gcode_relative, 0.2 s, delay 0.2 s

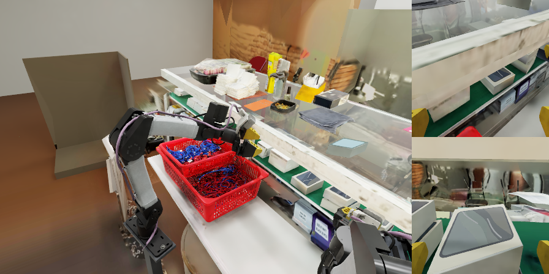R 389 -235 58, 97 -20 10, -21 -98 3, 93. L 399 154 152, 59 -77 -26, -79 -61 1, 93. Camera -244 -212 579, 62 61 -49, 70 -72 0

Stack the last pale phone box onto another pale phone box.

T1 G91 G1 X0.9 Y-1.9 Z0.4 A-0.4 B0.2 C-0.9 S83.8
T2 G91 G1 X0.0 Y0.0 Z0.0 A0.0 B0.0 C0.0 S94.2
